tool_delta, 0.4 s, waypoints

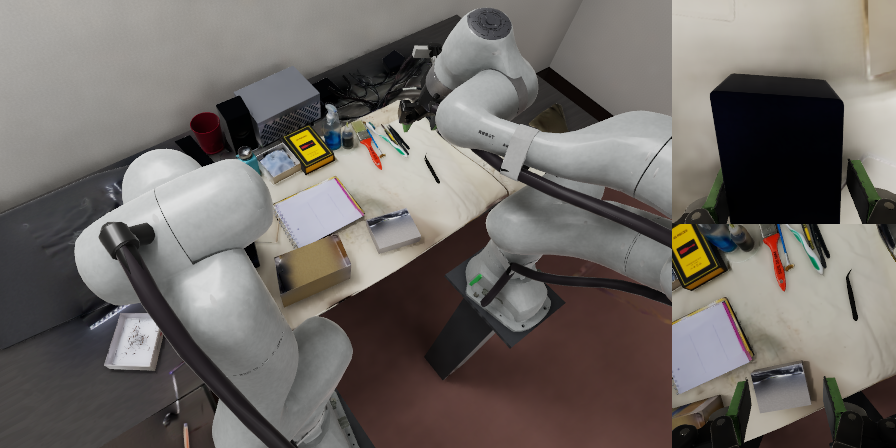R 191 732 712, -13 94 30, 98 9 15, 60. L -273 1038 526, 1 100 0, -42 0 91, 88. Camera 1056, 0 85 52, 100 0 0

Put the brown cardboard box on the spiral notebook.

R425446552489477560499 L498481437503498504500
